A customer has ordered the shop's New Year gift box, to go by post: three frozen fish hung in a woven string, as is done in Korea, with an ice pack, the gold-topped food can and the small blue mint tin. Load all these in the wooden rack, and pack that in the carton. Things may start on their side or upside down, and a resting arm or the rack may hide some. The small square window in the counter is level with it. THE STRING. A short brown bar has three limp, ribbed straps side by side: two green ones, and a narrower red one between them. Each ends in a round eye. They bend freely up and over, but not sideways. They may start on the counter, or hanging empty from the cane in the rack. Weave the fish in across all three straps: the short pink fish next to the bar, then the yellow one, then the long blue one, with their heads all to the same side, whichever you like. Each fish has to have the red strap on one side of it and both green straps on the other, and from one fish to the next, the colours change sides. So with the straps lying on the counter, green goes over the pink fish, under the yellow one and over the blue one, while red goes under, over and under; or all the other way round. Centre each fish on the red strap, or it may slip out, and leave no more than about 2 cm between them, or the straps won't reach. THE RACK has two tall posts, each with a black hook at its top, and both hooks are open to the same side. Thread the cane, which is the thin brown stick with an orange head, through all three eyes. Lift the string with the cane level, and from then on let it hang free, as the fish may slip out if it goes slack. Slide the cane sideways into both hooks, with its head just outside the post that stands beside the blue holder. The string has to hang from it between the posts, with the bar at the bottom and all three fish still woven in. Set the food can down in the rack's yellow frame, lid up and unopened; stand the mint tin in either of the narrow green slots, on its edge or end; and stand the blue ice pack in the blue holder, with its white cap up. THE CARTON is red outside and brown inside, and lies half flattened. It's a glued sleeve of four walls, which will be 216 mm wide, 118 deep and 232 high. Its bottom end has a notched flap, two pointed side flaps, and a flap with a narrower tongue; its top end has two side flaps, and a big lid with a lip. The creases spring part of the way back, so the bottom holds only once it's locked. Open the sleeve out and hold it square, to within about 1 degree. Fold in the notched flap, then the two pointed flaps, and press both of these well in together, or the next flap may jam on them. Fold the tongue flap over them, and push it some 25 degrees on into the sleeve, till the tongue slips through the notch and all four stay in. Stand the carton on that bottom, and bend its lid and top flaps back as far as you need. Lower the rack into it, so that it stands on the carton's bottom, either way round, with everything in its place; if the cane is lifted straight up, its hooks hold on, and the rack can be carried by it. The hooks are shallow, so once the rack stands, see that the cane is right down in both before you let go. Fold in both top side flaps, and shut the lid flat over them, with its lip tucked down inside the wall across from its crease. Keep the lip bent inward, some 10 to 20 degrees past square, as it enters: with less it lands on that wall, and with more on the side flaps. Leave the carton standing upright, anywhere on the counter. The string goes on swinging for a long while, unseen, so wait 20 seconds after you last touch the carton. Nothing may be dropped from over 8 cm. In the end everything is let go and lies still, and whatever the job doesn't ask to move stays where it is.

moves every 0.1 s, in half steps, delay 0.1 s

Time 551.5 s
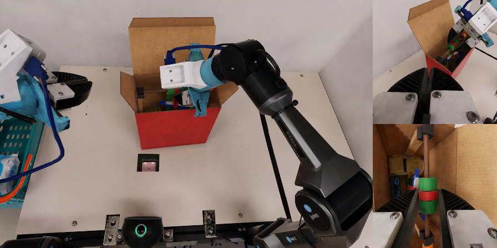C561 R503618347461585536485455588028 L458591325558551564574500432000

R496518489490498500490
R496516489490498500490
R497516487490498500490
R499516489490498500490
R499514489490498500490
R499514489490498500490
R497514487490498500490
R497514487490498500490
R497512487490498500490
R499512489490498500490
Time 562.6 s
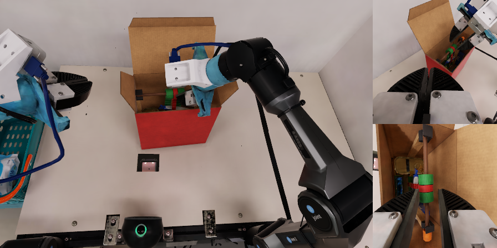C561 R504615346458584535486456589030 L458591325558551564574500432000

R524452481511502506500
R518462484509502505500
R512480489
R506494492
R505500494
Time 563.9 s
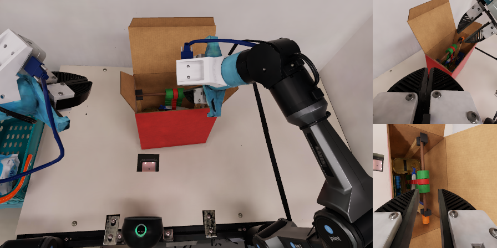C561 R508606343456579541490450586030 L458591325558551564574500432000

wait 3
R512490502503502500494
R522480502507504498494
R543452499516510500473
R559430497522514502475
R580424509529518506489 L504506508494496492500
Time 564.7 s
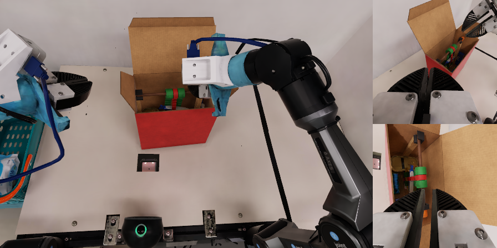C561 R512601343456577546492445583006 L458591325558551564574500432000

R594430521534520510500 L506510515487494484500
R609458531536520507500 L508524525475488474500
R616480536535520505500 L510536535466484466500
R604504534530518501500 L508546540461480462500
R589518530525516498500 L507550542461480462500
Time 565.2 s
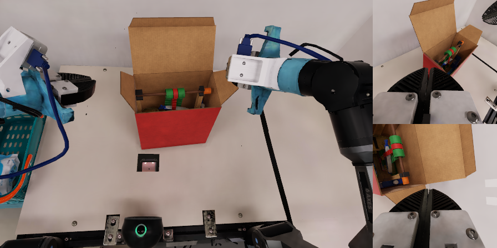C561 R534592347462563568506428570000 L460594328561551561577483438000

R555546525517510496500 L507550545469482469500
R529570521511506493500 L507552548476482475500
R501576508500500490500 L511560546486488486500
R486572499495498488500 L517568542494492495500
R468526494498498490500 L536546532496498502500
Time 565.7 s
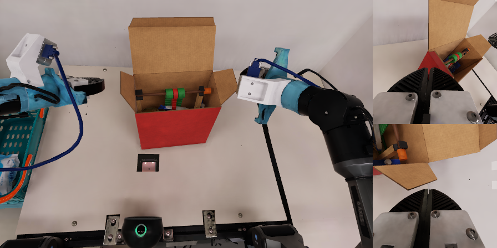C561 R543605350468560573506424565000 L461604336562550560579459453000

R460490495501500493500 L548522524498502506500
R446470499 L560494518500502503500
R436462502506502499500 L564476519
R428478503506502505500 L570478522503498497500
R422496503506502508500 L575488523502496494500
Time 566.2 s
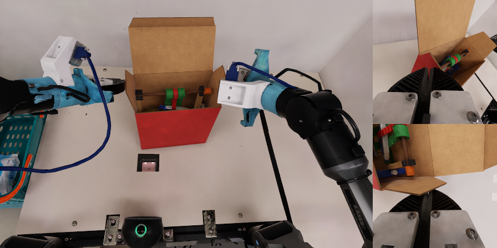C561 R533604347470561573501423564000 L472607340562552559578460453000

R427514504502502510500 L571512517501498496500
R433530502500500510500 L567530514498500496500
R450542498495500509500 L551540504496504499500
R464546493492500506500 L539550493492506501500
R477532496495500503500 L525540492492506501500
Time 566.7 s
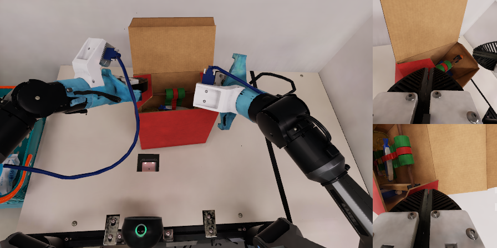C561 R522607346467559574506423564000 L484609342563549560578458453000

R484522500 L516530493493506502500
R487514503 L512522495495504503500
R490512502 L511522493495504503500
R490514502 L511522493495504503500
R490512502 L509522495495504503500
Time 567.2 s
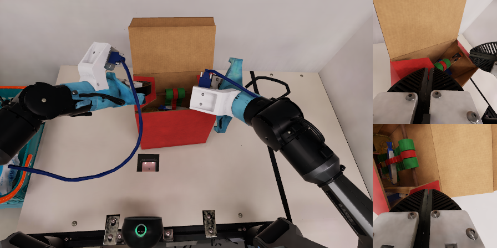C561 R521609346467559574508424565000 L486610342564549559577457452000

R490512502 L508522496495504503500
R490512502 L508522496495502503500
R490512502 L509522495495502503500
R490512502 L509522495495504503500
R492510504 L508522496495504503500
R493508502 L508522496495504503500
R493508502 L508522496495504503500
R493508502 L508520496495504503500
R495508503 L508522496495504503500
R495508503 L508522496495504503500
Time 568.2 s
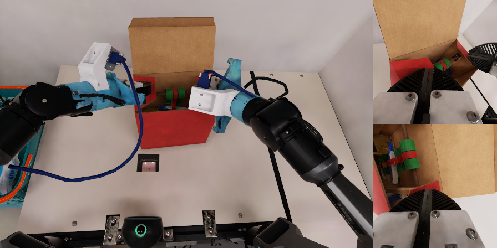C561 R520610346467559573507424565000 L486610342564549559577457453000

R495508503 L508522496495504503500
R495508503 L508522496495504503500
R495508503 L508522496495504503500
R493508502 L507518495495502503500
R496506502 L504514495
R497504500 L504510495
R497504500 L503508497
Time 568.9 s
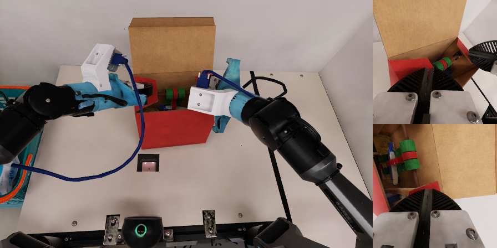C561 R520610346467560573507424565000 L487612342564551558577458452000

R497504500 L501508496
R497504500 L501508496
R497504500 L503508497
R497504500 L501508496
L501508496
L501508496
L501508496
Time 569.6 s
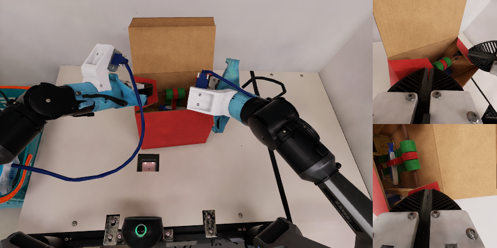C561 R519611346467560573507424565000 L487612342564551558577458452000

L503508497
L503508497
R508498491494502498500 L504494483490504490500
R517494480491502495500 L507482467484508479500
R524470471492504491500 L488454461481510463500
R529444465496504489500 L465424464484508453500
R516426459507500488514 L431426495494500451500
R504416457517498486511 L409442526503494453500
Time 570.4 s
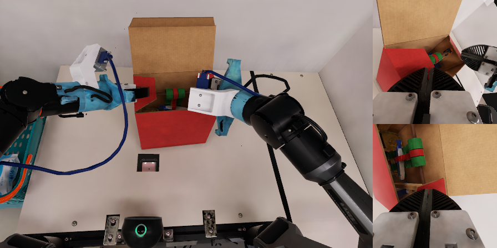C561 R521609342471566570503428569002 L484608337575545549565438457000

R484422450521496487520 L410472558505488465500
R472430446520498488513 L424494580505488478500
R463438444516496493509 L444510609503490484500
R459442443513496497500 L457508633503494484500
R462452455507494504500 L470502636503494484500
